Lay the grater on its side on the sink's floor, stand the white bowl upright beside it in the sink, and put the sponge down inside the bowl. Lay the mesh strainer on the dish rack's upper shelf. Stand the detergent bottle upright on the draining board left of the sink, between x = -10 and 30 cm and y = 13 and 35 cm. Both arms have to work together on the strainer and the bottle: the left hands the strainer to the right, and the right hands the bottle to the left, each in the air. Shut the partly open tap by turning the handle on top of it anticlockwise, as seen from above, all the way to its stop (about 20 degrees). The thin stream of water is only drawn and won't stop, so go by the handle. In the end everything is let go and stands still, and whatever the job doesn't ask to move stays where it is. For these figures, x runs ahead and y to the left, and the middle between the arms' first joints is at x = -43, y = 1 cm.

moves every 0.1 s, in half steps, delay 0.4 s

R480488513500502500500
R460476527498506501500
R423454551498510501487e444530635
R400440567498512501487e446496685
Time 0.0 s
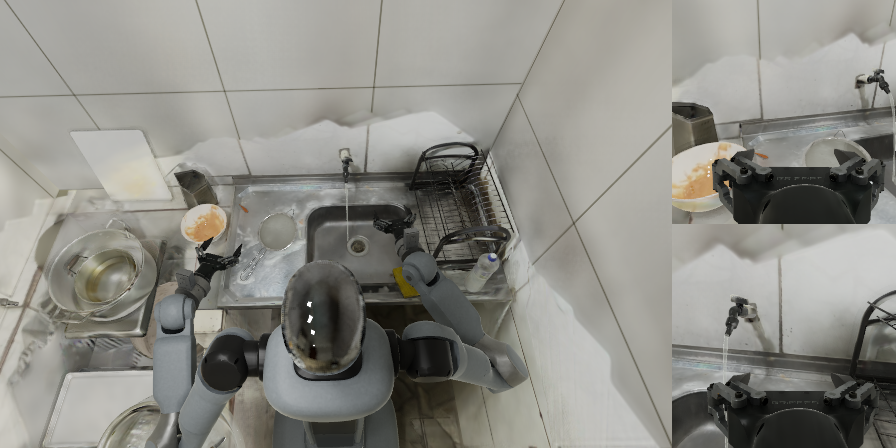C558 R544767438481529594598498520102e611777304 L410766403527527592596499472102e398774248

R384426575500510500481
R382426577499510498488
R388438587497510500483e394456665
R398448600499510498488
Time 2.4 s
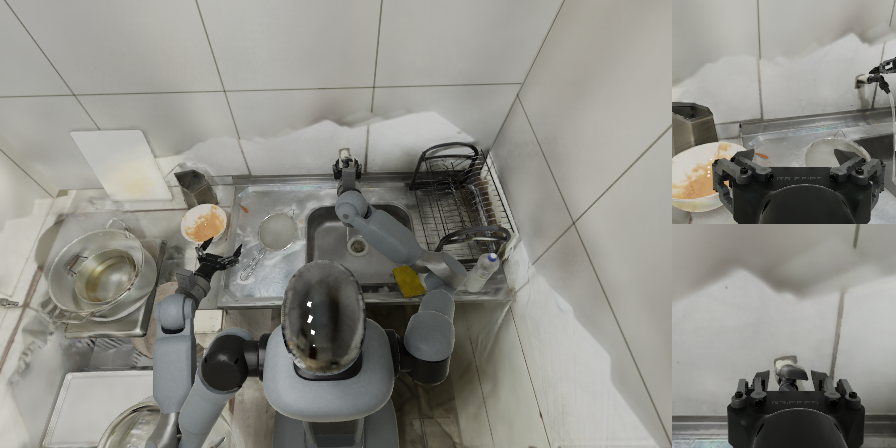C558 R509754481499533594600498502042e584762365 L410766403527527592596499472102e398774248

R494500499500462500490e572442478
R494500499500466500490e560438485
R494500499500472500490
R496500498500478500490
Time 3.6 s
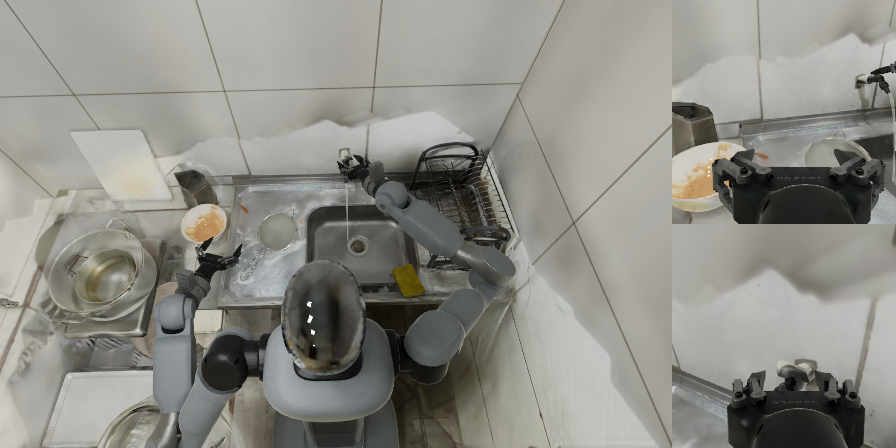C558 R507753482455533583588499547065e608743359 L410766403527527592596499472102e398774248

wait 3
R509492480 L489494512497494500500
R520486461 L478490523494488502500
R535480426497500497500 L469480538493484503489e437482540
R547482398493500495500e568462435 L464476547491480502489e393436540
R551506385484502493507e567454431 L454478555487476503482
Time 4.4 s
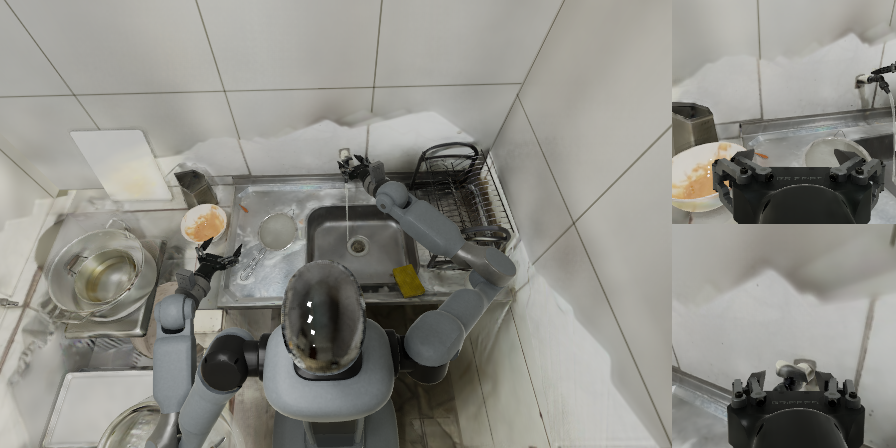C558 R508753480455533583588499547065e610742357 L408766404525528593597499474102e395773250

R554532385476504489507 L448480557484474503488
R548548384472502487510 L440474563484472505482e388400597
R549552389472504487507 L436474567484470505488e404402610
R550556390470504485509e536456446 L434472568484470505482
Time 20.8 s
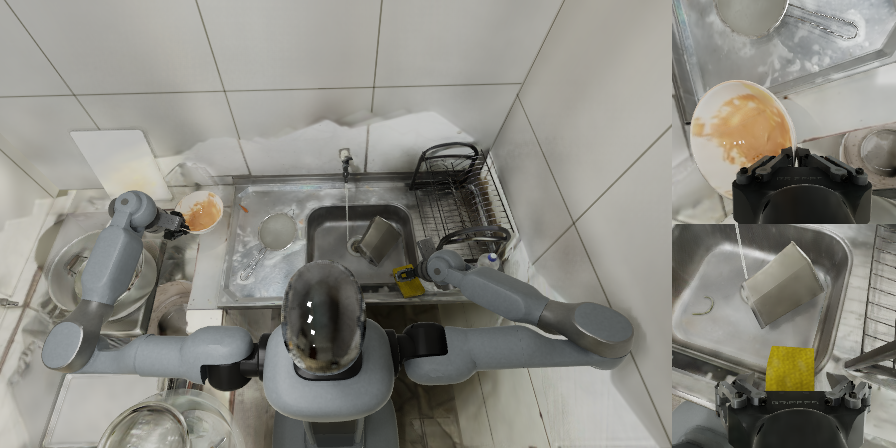C558 R560794386486592537594501534092e634693300 L373770413508593535476536410007e352716299

L498490501e509376482
L497490503e509378482
L497490505e510382484
L495490504e510386484
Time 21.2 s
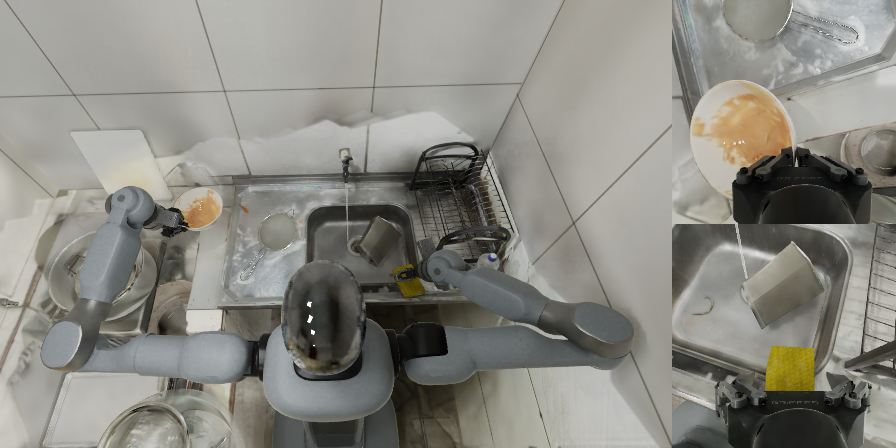C558 R560794386486592537594501534092e634693300 L374767413509593535477536410007e352715300

L490490500e509394482
L481490495e509414480
L472492491501496504494e506452482
L485494497
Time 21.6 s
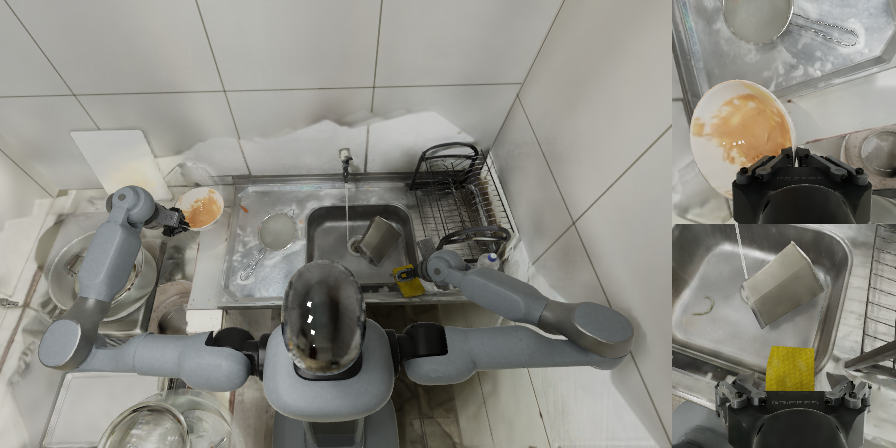C558 R560794386486592537594501534092e634693300 L376767414510593535476536410007e353710299

L495492504
L497492503
L497492503
L495490504
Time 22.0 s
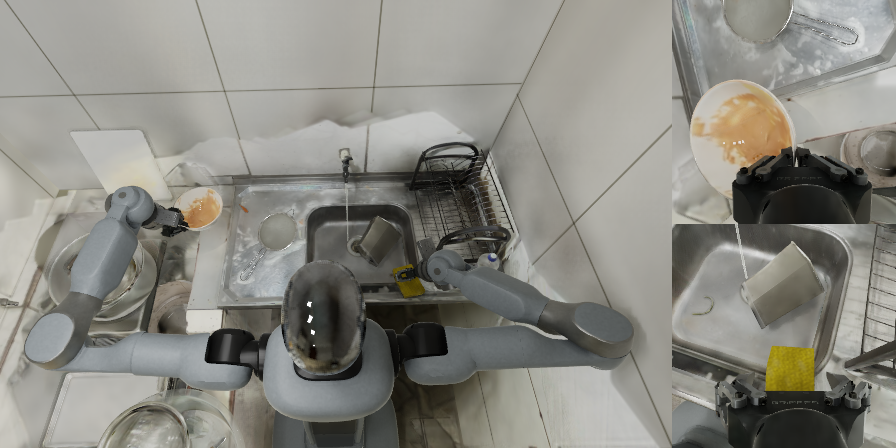C558 R560794386486592537594501534092e634693300 L374767413509593535477536410007e353700298

L497492503
L497496500
hold
hold
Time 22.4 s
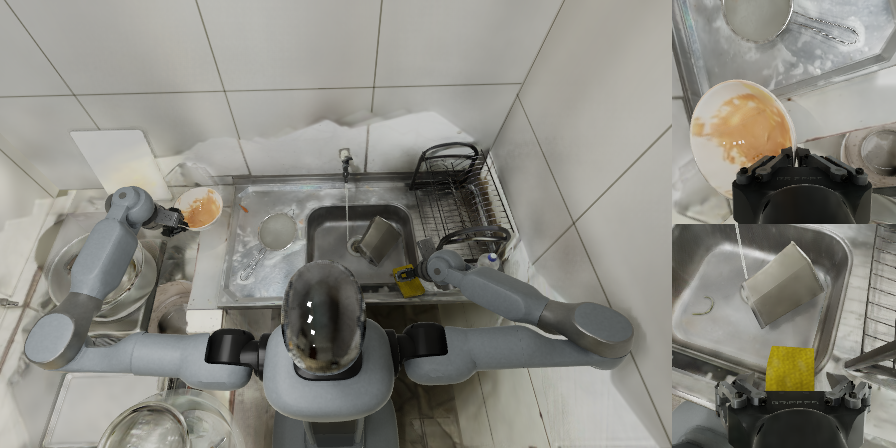C558 R560794386486592537594501534092e634693300 L374766413508593535476536410007e353700297

hold
L521498501
L545496502
L591494501500504500494
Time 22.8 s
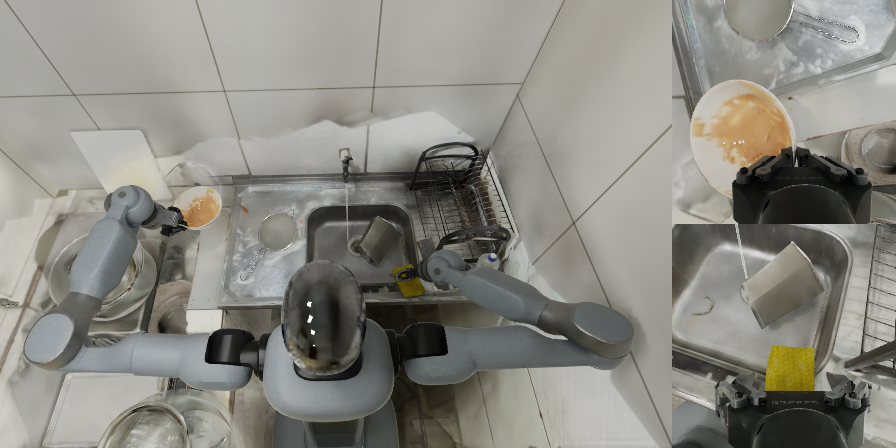C558 R560794386486592537594501534092e634693300 L374766413508593535476536410007e354699298

L618498500498506501494
L637500498498508501494
L637502498498508501494
L638502497497508503494
L637502495497508503494e534452571
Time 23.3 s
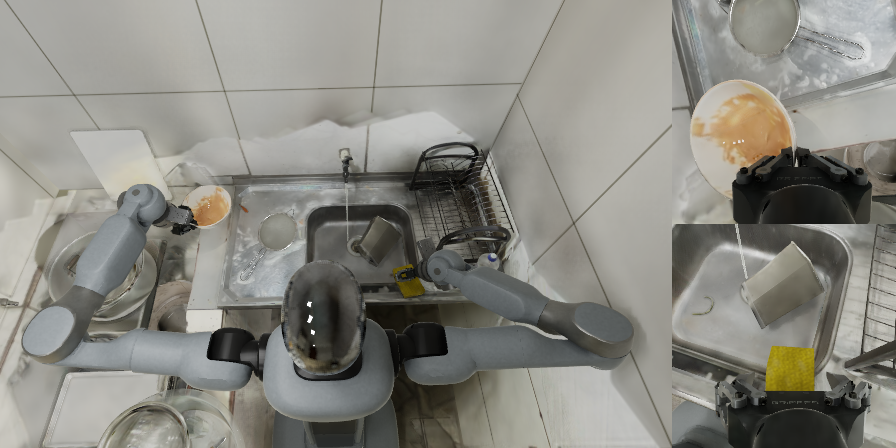C558 R560794386486592537594501534092e634693300 L389765414508593535476536410007e356691302

L636500496498508501494e534466575
L638500497499508498494
L636500501498508501494
L634500500498506501494
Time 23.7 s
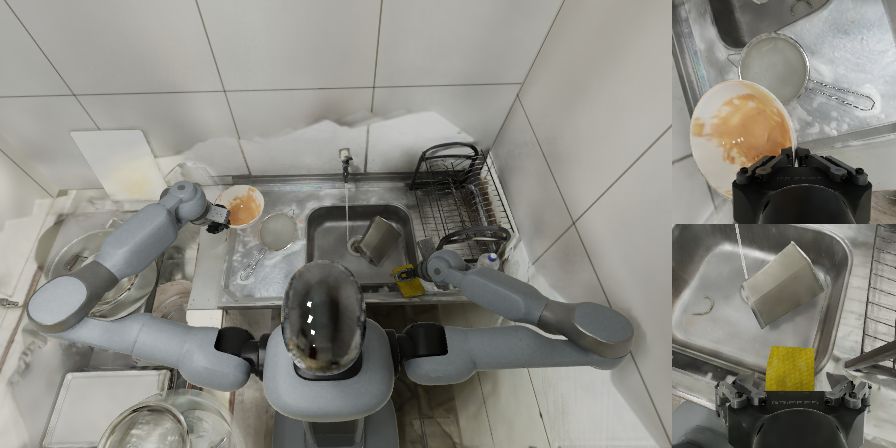C558 R560794386486592537594501534092e634693300 L416765414508594533472534410007e363677314

L632500499498506501494e568468584
L634500500498508501494
L633506503500506500494
L630510509500504500494
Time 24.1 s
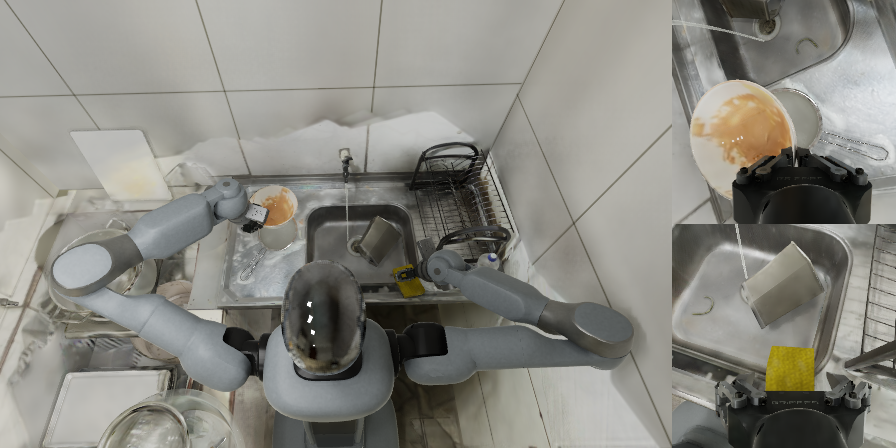C558 R560794386486592537594501534092e634693300 L444764414510594532469533411007e374668330

L612544515
L597574522500504500494e594508581
L560608524e577526574
L534620526
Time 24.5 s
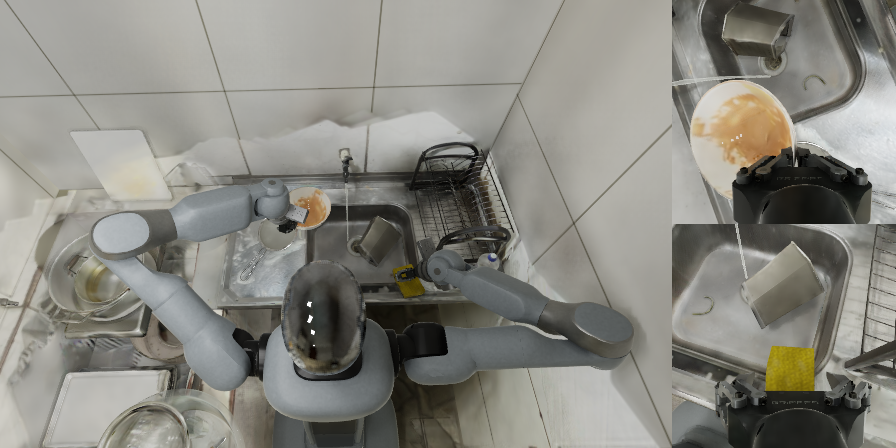C558 R560794386486592537594501534092e634693300 L471766413511595530464532412007e390664347

L511632527
L507632525
L500630523e542562549
L495628519e542562543
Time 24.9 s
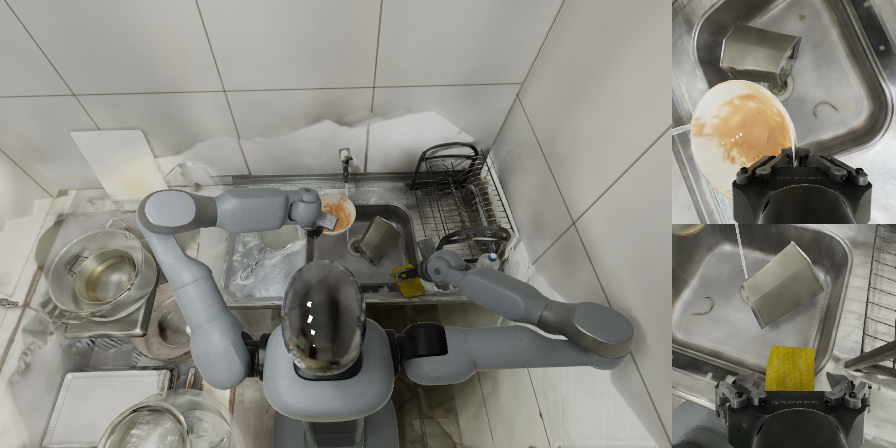C558 R560794386486592537594501534092e634693300 L487785418512595530462532413007e406669363

L492600512
L491574508
L498546507
L498534504e525506508
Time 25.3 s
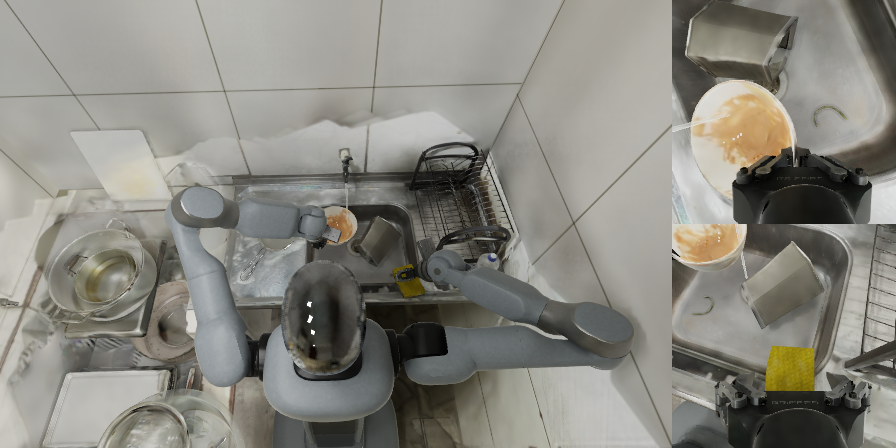C558 R560794386486592537594501534092e634693300 L489811421512595530463532413007e413682373

L498516504500500500522e521494504
L495504504501500502522
L490504500501498502519
L492504499498498501506
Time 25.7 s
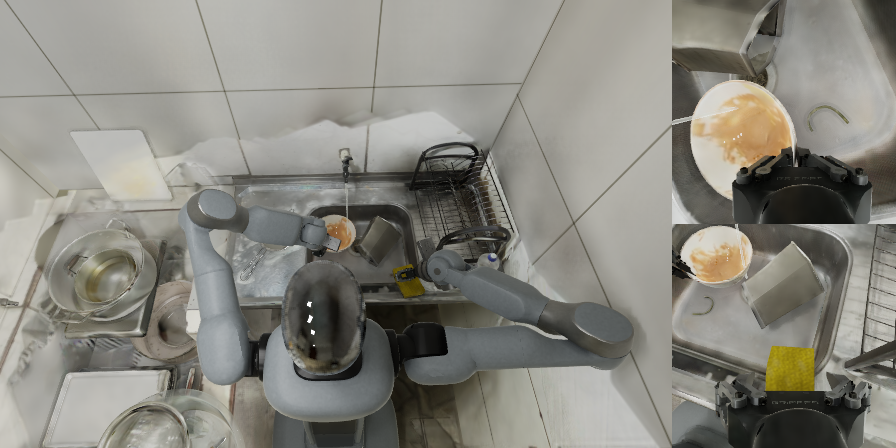C558 R560794386486592537594501534092e634693300 L488823422512595529463532413007e416689377

L492506493
L493504495
L496504498
L496502498
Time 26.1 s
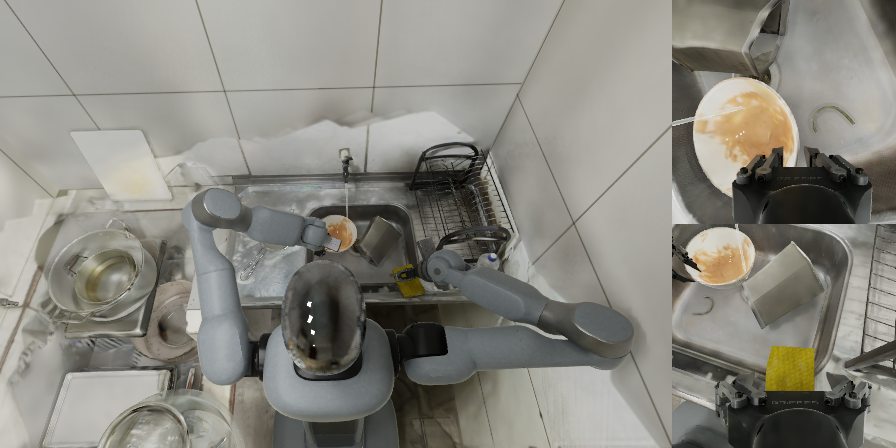C558 R560794386486592537594501534092e634693300 L488823423512594531463533413028e418688377

hold
hold
hold
hold
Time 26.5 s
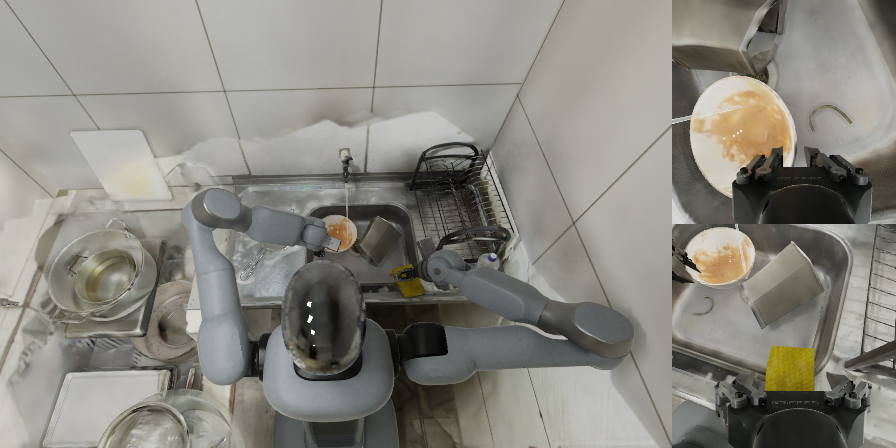C558 R560794386486592537594501534092e634694301 L488823423511595530463532413028e418688377

R503524495495504497500 L499476493
R506546488487506493500 L500452487
R500556487485506497500e495494561 L493410485500500497500
R501554492489504499500e479436573 L487384480499498496500
R509548492492500496500 L462374487495486484500e430412425
R507540497 L444380488487478474500e406428411
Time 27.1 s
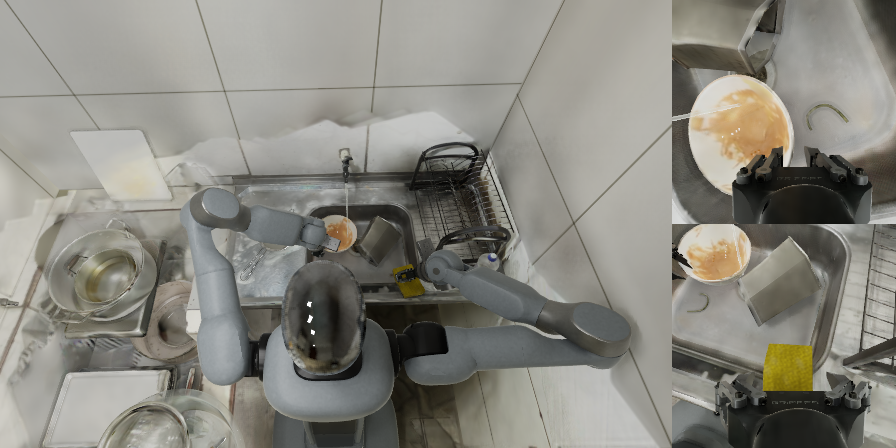C558 R561798385489594534595499532092e634695304 L487819421511595529464531412028e415684374

R503522500499502498466e482462538 L417396502483468470500
R502508499499500498466e478448533 L418406510482464465500
R506502498500498497475 L413434519481462464500
R504502499499500498490 L414454530481462464500
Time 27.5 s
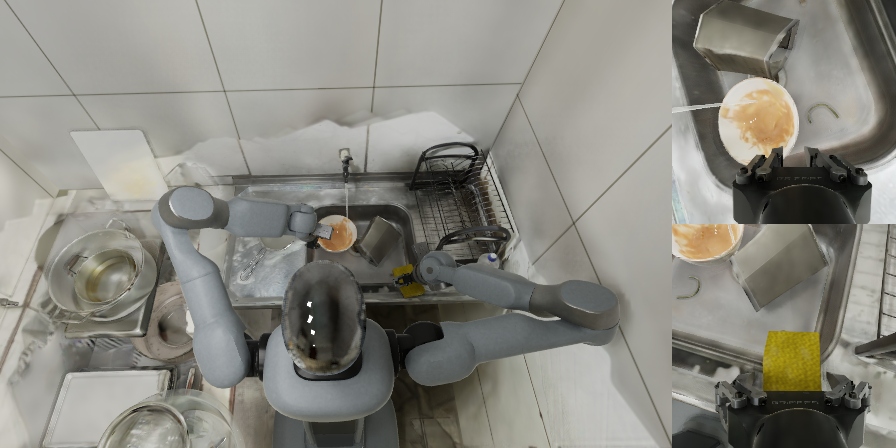C558 R561807384490595529595501531092e632691314 L479795418519595525476529408028e403672362

R504502499499500498493e485470517 L412478535478462463506
R504502499499500498493e482464519 L413486542480460462506
R494486499499500498493 L411496546481460464507
R481472502 L411500543480460465500
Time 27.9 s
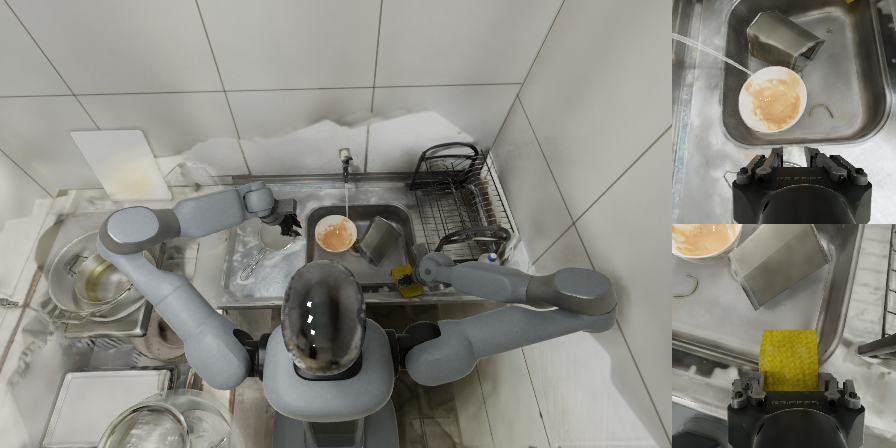C558 R561808384490595529595500531066e630686318 L463781420537591518507517402028e381673346

R462448510 L411502543480460465505
R452434513e458430521 L408504545481460464500
R460442514e458430518 L407522544480462465500e473564488
R470458511 L405538545481464467500e480566498
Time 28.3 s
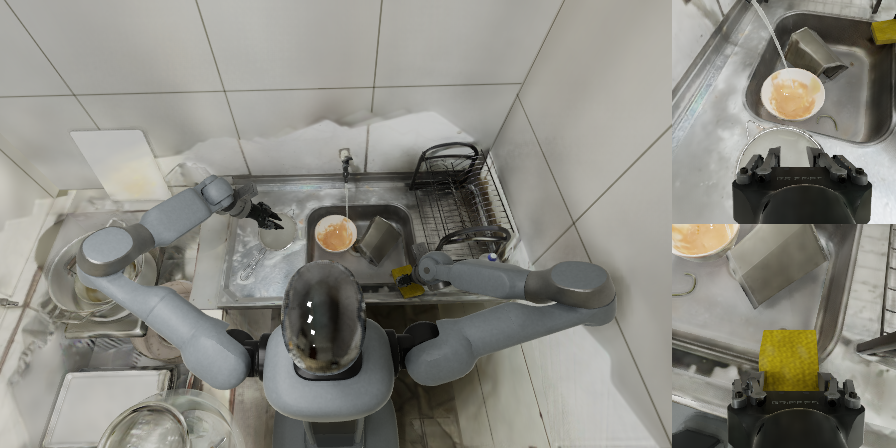C558 R560806383491596528595500530066e627680321 L447779427556581517535496407036e369684338

R482478507 L426542536487472477500
R492490506 L446540528493482488500
R498496504e483476504 L478518515498492494500
R497498503e483476504 L488508507
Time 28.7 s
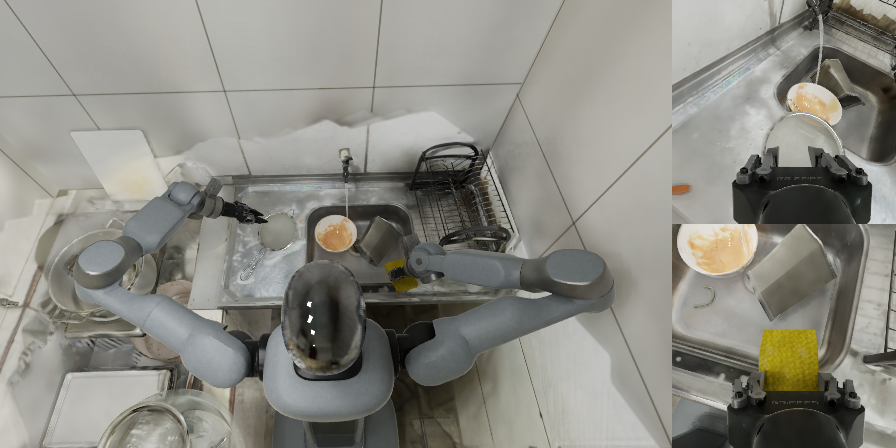C558 R553796385491596528595500530065e622672323 L430783434571567523554470421039e364694336

R500498503503500500504 L498498504
L498498504
R497498500501500502490 L498498504
L498498504
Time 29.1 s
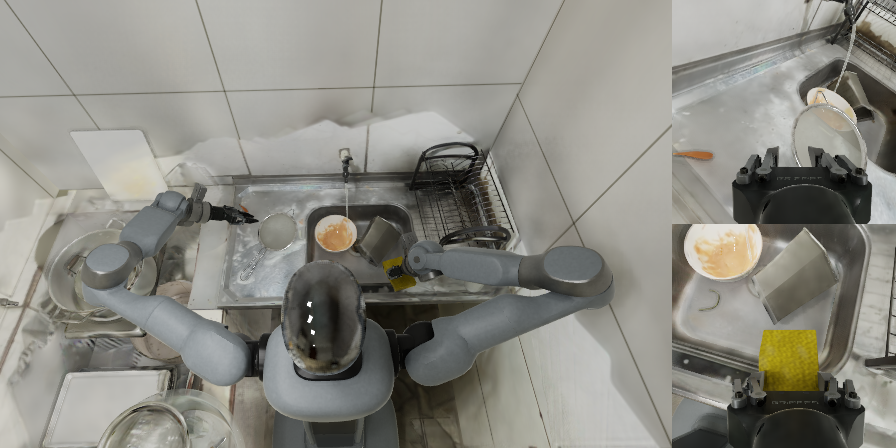C558 R552795385491595528595500531065e621670323 L423788437572564526558464427039e363699337

R498500501500500500504
hold
hold
hold
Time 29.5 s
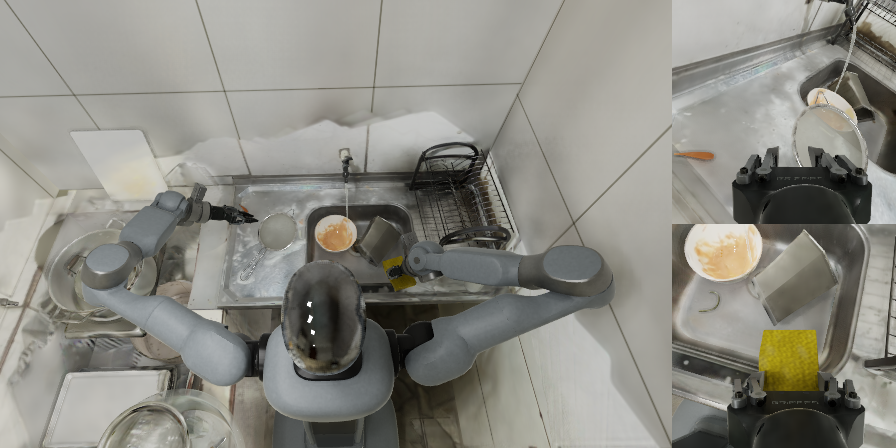C558 R552794385491595529595500531065e620669323 L423788438572564527558464427039e363699337

hold
R484500518
R466500535500496500500
R440498566500490500500
R420498585500488500500
R408496602502486499500
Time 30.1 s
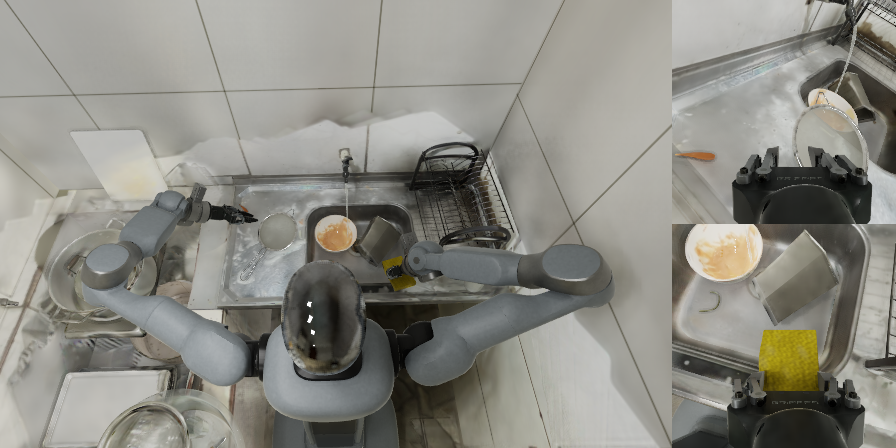C558 R550794386490595529595501530065e617667328 L423788438572564527558465427039e363699337

R405496602502486499500
R403496603500486500500
R403498603500486500500
R405500605502488499500
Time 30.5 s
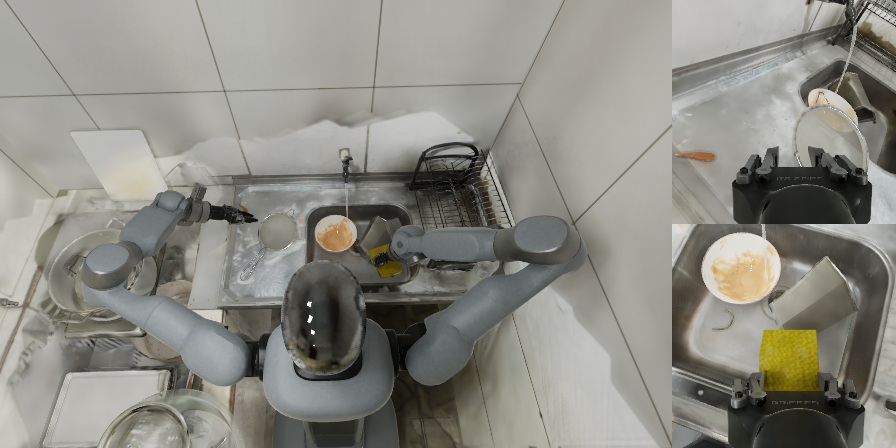C558 R535794401488595528593501538065e605665344 L423788438572564527558465427039e363699337

R403504603502488499500e419536575
R408532597500490500500e423556577
R413558590500492503500
R438594563
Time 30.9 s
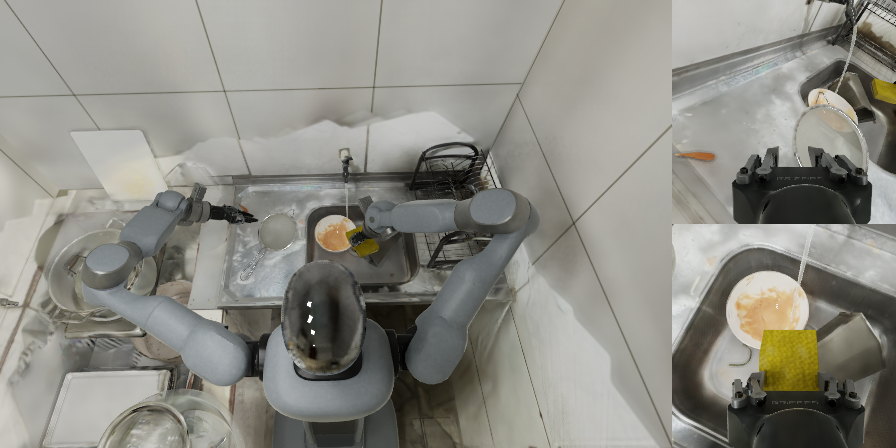C558 R516793421486595527588500547065e587667362 L423788438572564527558465427039e363699337

R457614545500500500490
R481604518
R495580504499500498504e497572525
R501550502e511554514
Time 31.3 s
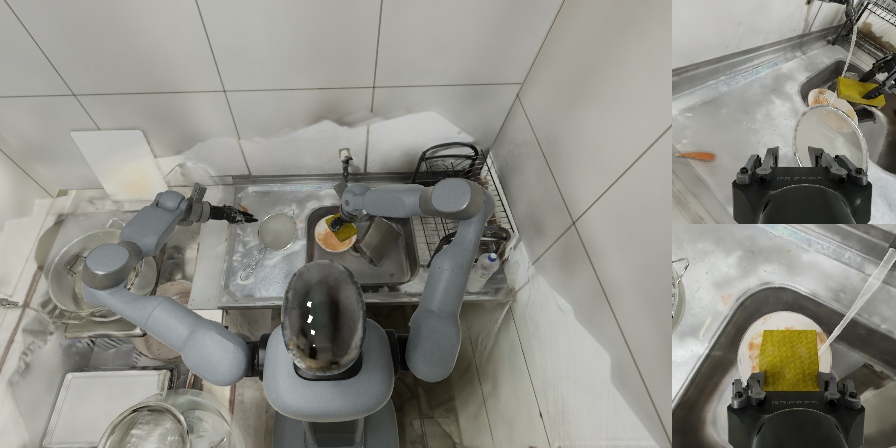C558 R500803439483595526585500552066e573678375 L423788438572564527558465427039e363699337

R499538496498502501490
R500518500498502501525
R502508499500502500525
R500502500500500500519
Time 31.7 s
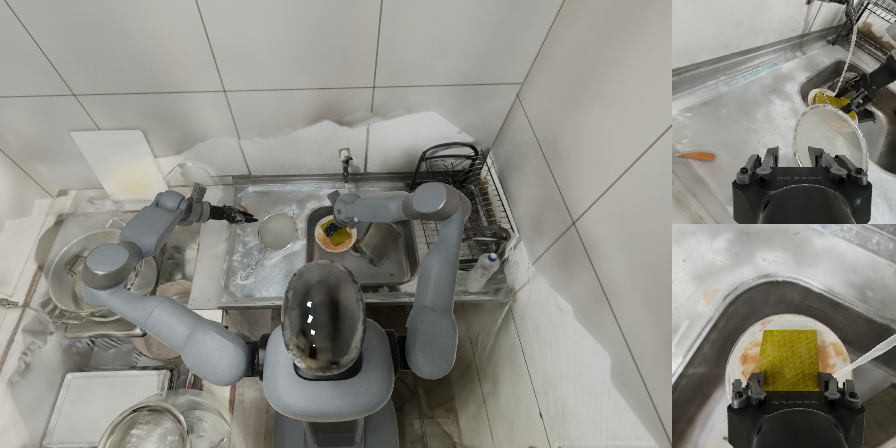C558 R497821441484595526585500553066e568690382 L423788438572564527558465427039e363699337

R499500496500500500506
R500500497
hold
hold
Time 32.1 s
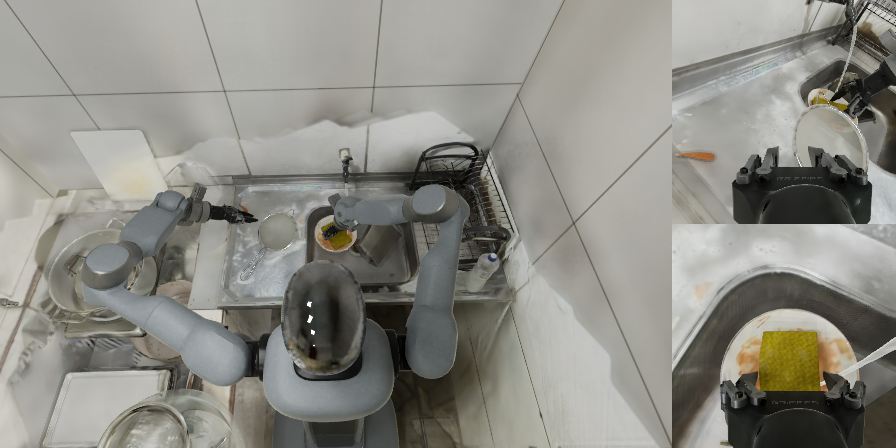C558 R497823441484595526586500552089e568693383 L423788438572564527558465427039e363699337

hold
hold
hold
hold
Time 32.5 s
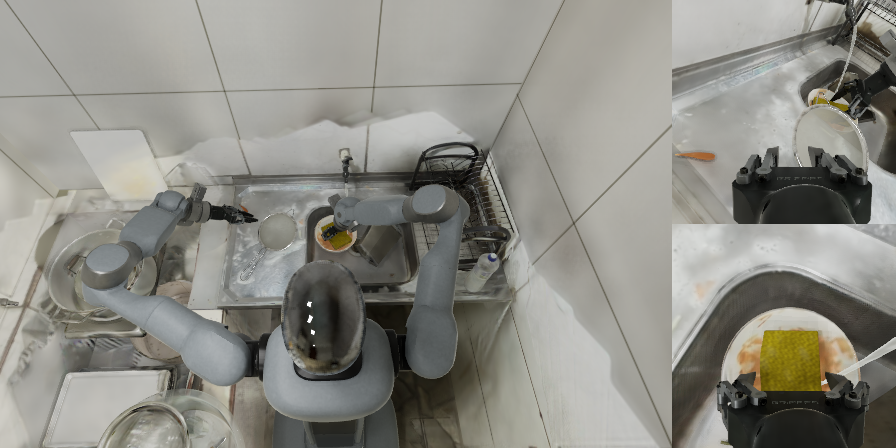C558 R497823441484595526586500552090e569692382 L423788438572564527558465427039e364700337

R500478497 L515512503501500502500
R502456496 L531524506502498506500
R505414491503500503500 L545532505502500506500
R510390484505500503500 L549534504501500504500
R520382464524504511490 L539532504
R526390443538508518490e620454426 L534526504
R535406410540508521482e635482419 L518514503500502500462
R531410408543508525487 L506504501500502500462e497510500
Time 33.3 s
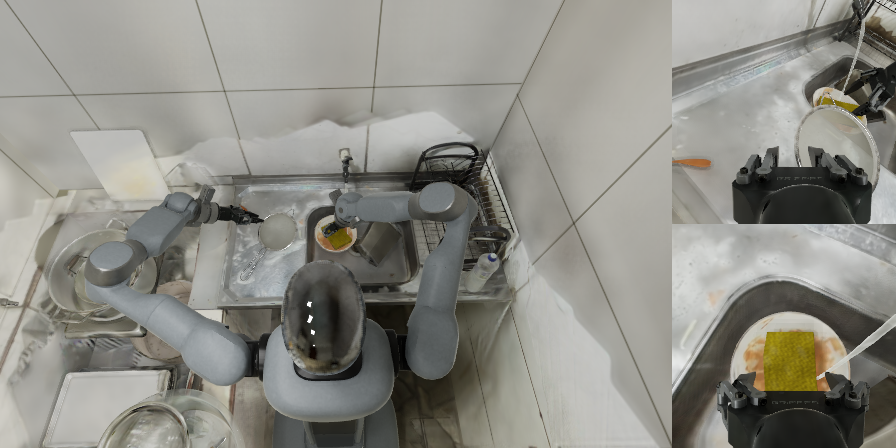C558 R499808439483595528586500551090e576685377 L429794441569566530561469427039e365700340

R530416407540506521483 L497500500500500500473e495508494
R532422412539508520488 L497500497500498500493
R523444433528506516489e564524451 L499500498500500500494
R514468447517502512494e546528468 L500500497500500500494
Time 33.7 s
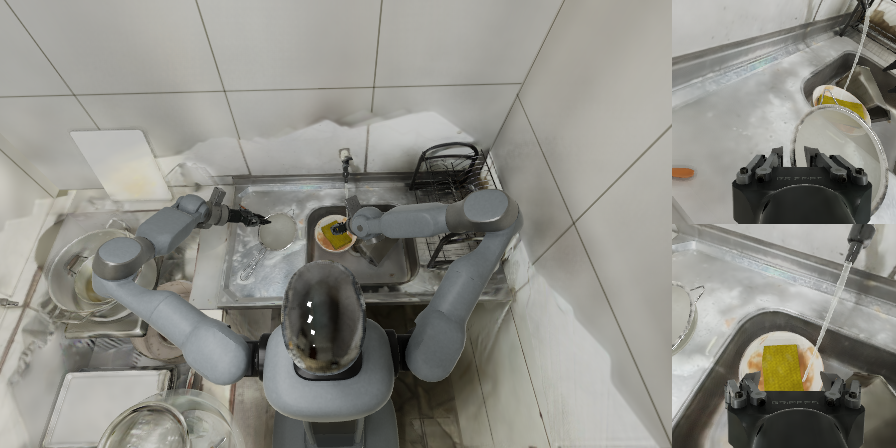C558 R506785429474577558590498543072e596678364 L434797441569566529560469426008e367701343

R506486475508502507500 L500468500500500500494
R502502486 L500436500
L504418502
L504424499
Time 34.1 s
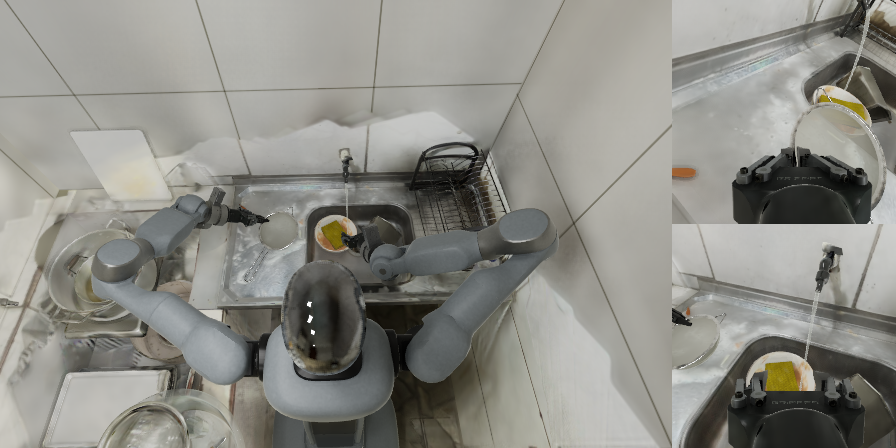C558 R511772417469558575592499539058e609680353 L434797441569566529561469427007e366701341

L503458497
L503484500e494506492
L502500496e496510495
hold
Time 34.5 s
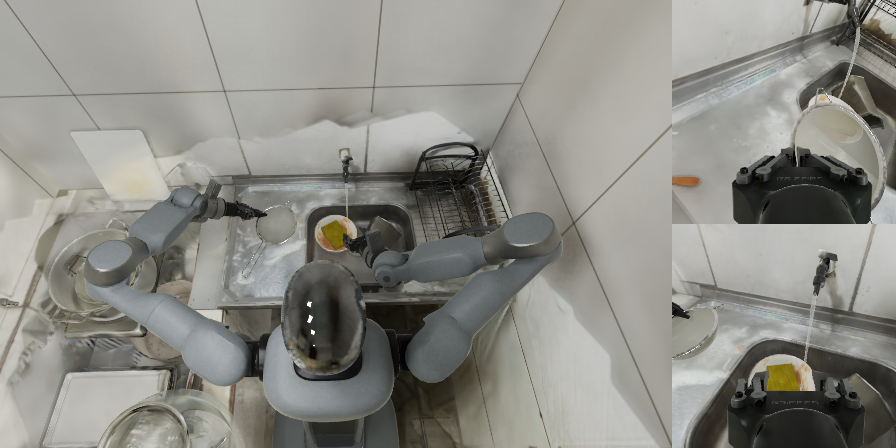C558 R511772416469558575592499538057e611681352 L433784441569566529561469427007e365698338

hold
hold
hold
hold
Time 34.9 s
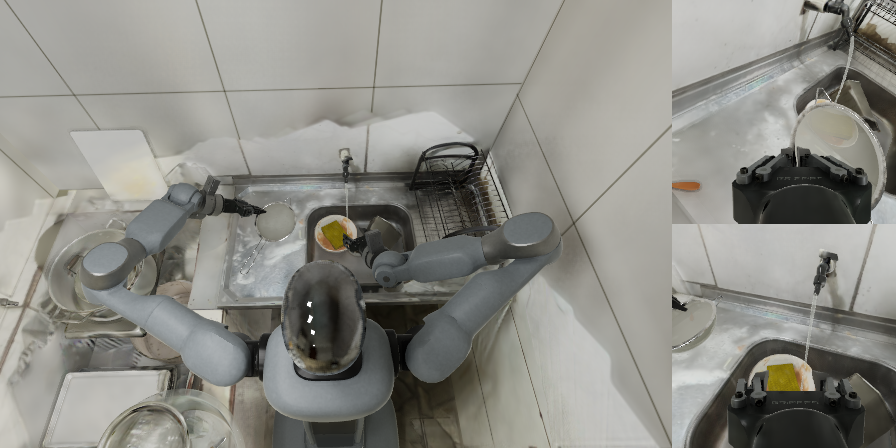C558 R511772416469558575592499538057e611681352 L433782441569566529561469427007e364698337

hold
R495504497 L514500499500490500494
R487506493 L530500496500482500494
R480508491 L561496487502470499494
R480508491 L580492485503458500494
R480510491 L598494472502454499494
R480510491 L604494470503454497494
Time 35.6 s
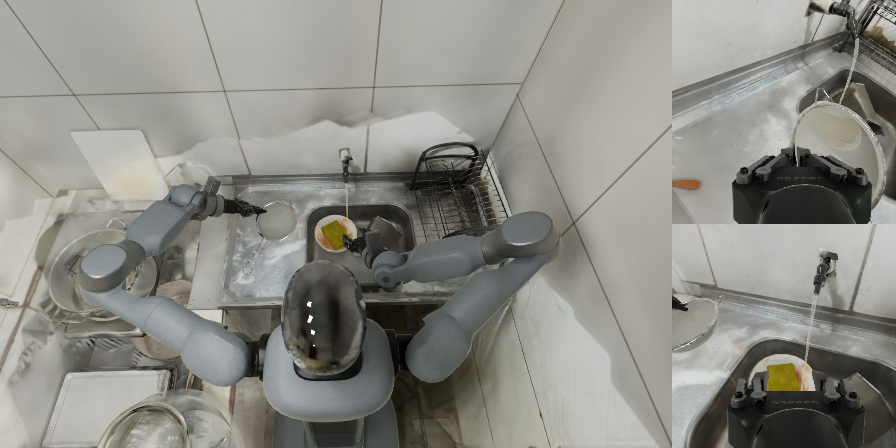C558 R510773415469558576592499538057e610681354 L435782441566566535566469432007e362699334

R481508492 L601496470502454499494
R482508494 L601498470500454500494
R482506494 L595496475503454500494
R484508493 L590500474502456499494e570508610
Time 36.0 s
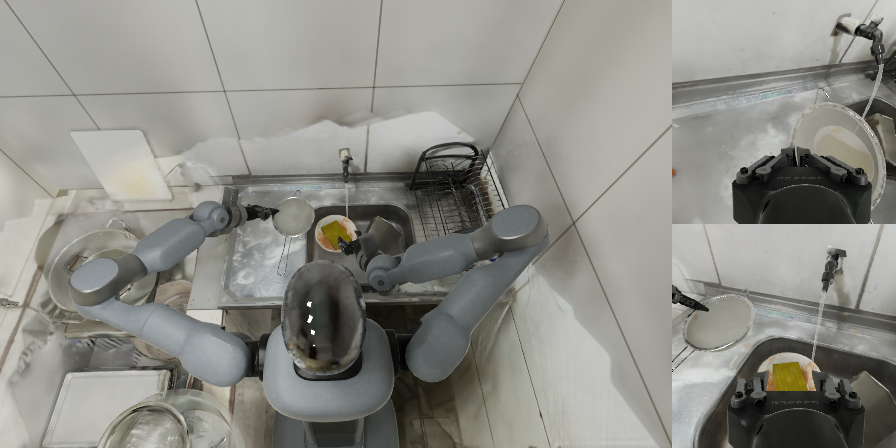C558 R506774413469558576592499538057e605682359 L449781441549565559587471460007e361700332

R483506495e487514518 L568504479500468500494e561516589
R483508495e487516518 L550502486500480500494
R489504499 L519502495500490500494
R494502499 L509500498
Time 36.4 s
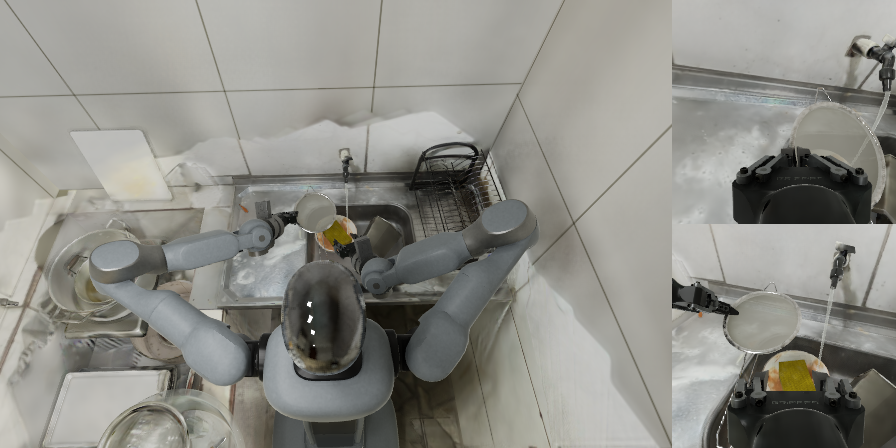C558 R503776412469558575592499538057e601683363 L466780438524564573596471493007e369699346

R500498503
hold
hold
R497512512
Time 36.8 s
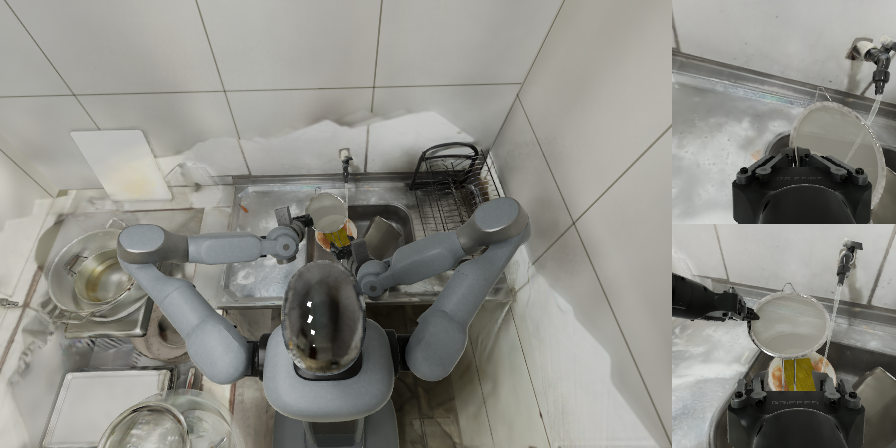C558 R501777411469558575592499539057e599685366 L473780436518564575596471501007e377700356

R495524522503498500500
R493540529
R494548531
R493542529
R494536525e494532515
R497520512500498500460e502522506
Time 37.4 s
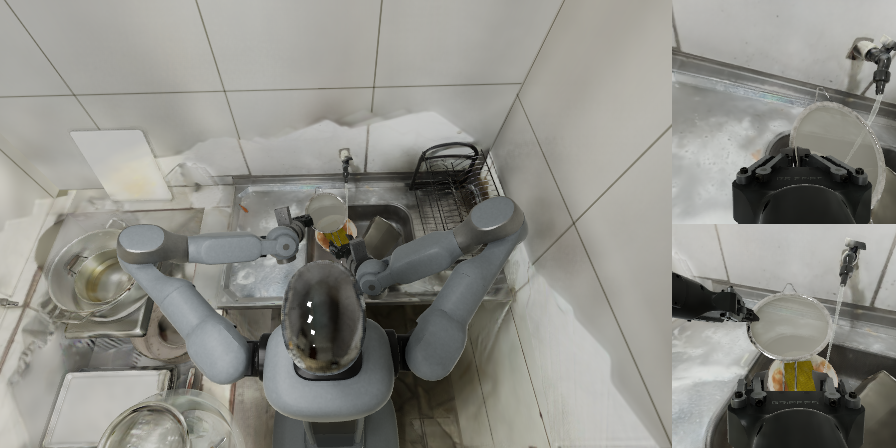C558 R499781414468557576592499539057e597687368 L473780436518564575596471501007e377700356

R501508504500500500460
R503500503500500500460
R501500502500500500473
R503502500500500500479
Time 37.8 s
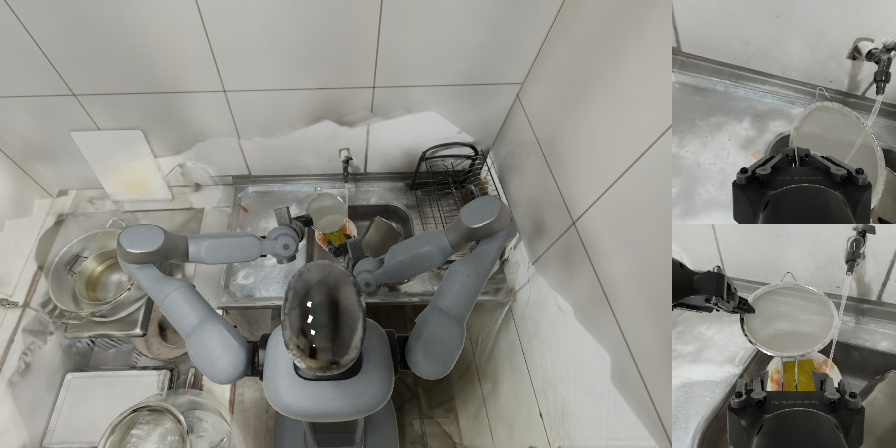C558 R498787419467557575592499540047e595691371 L473780436518564575596471501007e377700356

R503502500500500500479
R503500500500500500479
hold
hold
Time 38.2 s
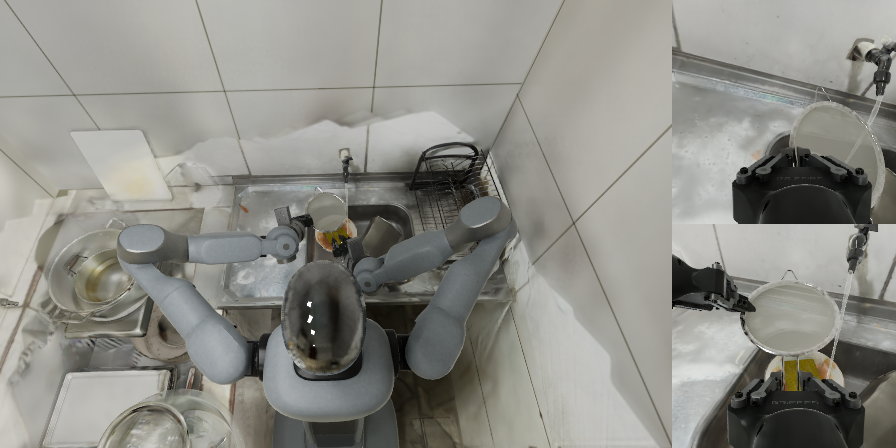C558 R498787419467557575592499540022e595692371 L473780436518564575596471502007e377700356

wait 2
R503502500 L497502500500498500528
L497502500500498500528
L495486481500500500523
R496498501 L494468461500500500507
R504474502503500500490 L487450436510516502513
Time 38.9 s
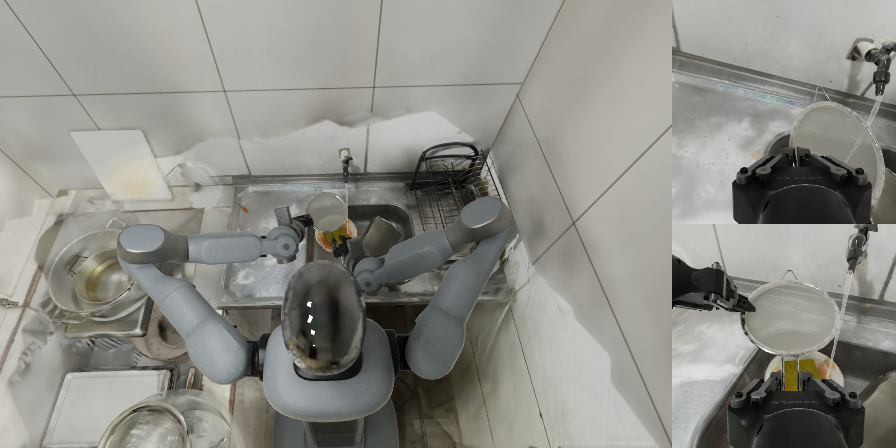C558 R498787419467557575592499540022e595692371 L473780436518564575596471502011e377700355

R514450502504502502490 L485442420521532504512
R529408505508504504490 L479464422525542506526e410540362
R539380507511504504490 L487478436529548507519e420558349
R556370512512506506490e595480398 L479490448529546507529
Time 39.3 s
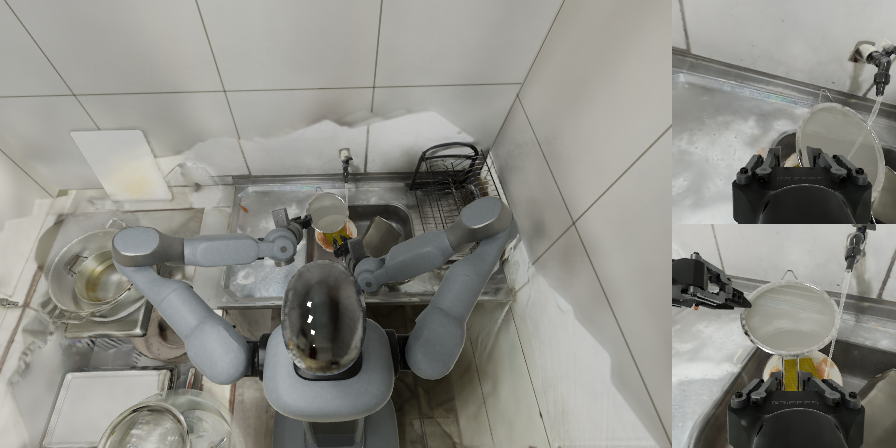C558 R499787419468557576592499540022e598690368 L470774431520561577596472497037e371701347

R572376514511510504490e601502386 L480492449529546507520
R597398519507520505490 L476490455529544507528
R610412525505524503490 L474488462529542507519
R624430526501526502490 L474492477521528504518
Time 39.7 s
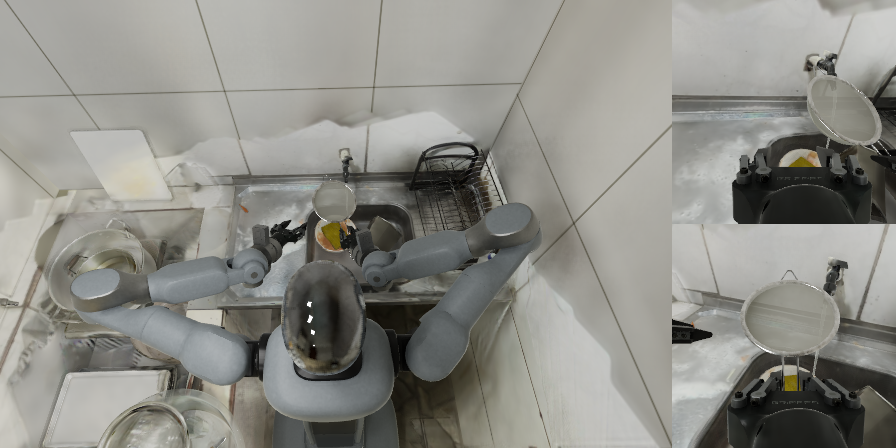C558 R507766421470552580593498537022e609685355 L466767418543545578590483460067e357708320

R628440528501528502490e559554401 L480496488512518503510
R633446532500530503490e549564414 L492496493507510502505
R635450530500530503490 L494496502
R639454529498528501490 L500496503
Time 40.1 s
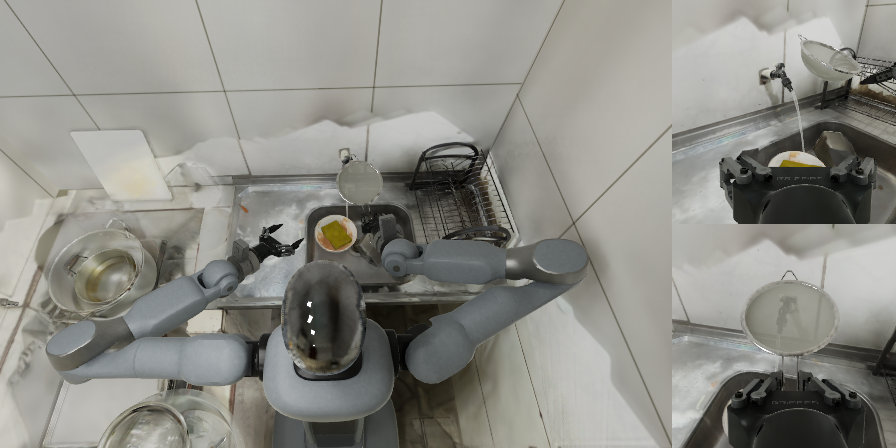C558 R529750424482551584597498522022e625689334 L462765410563533570575497434096e352716296

R639462527496526501490
R642470527496524501490
R644478526494524502490
R646490522493522503490
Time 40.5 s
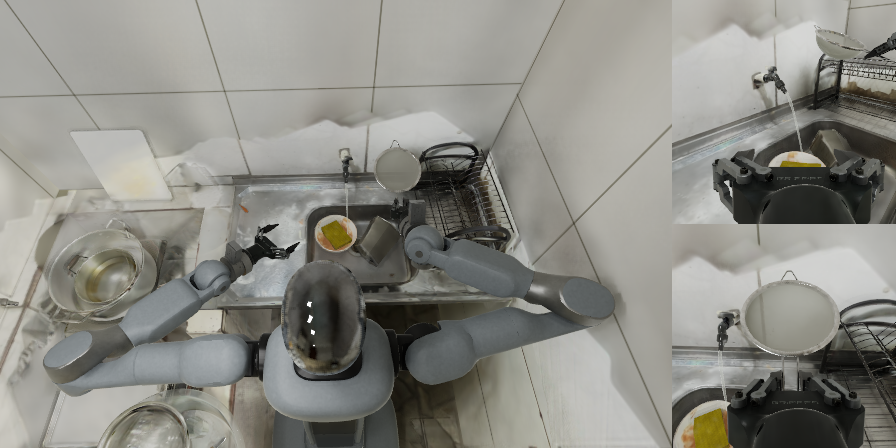C558 R556741429499553585600498503022e634699317 L461765409566532568572500431101e353718291

R647494520494522502490e505548465
R618538516494518502490
R587582512496514501490
R541596503496506501490
